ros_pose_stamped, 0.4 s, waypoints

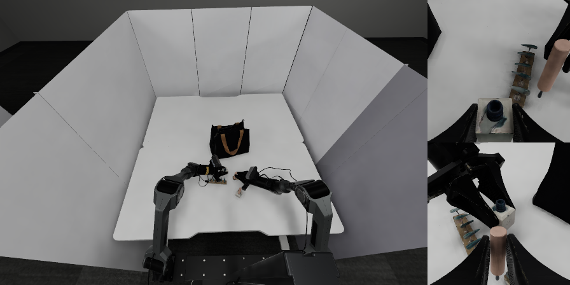R 404 -49 101, 50 81 -33, 85 -53 -1, 13. L 449 20 72, 25 -81 -53, -96 -29 0, 27. Camera -56 78 963, 63 0 -78, -1 -100 -2
right_pose: {position: {x: 0.4044, y: -0.0492, z: 0.1014}, orientation: {x: -0.713, y: -0.393, z: -0.505, w: 0.286}}
right_gripper: {position: 0.0127}
left_pose: {position: {x: 0.4493, y: 0.0199, z: 0.0720}, orientation: {x: 0.702, y: -0.522, z: 0.390, w: 0.288}}
left_gripper: {position: 0.0273}

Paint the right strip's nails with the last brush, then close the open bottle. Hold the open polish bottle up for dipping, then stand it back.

right_pose: {position: {x: 0.4076, y: -0.0513, z: 0.1023}, orientation: {x: -0.712, y: -0.395, z: -0.505, w: 0.286}}
right_gripper: {position: 0.0000}
left_pose: {position: {x: 0.4492, y: 0.0198, z: 0.0720}, orientation: {x: 0.702, y: -0.522, z: 0.390, w: 0.288}}
left_gripper: {position: 0.0000}
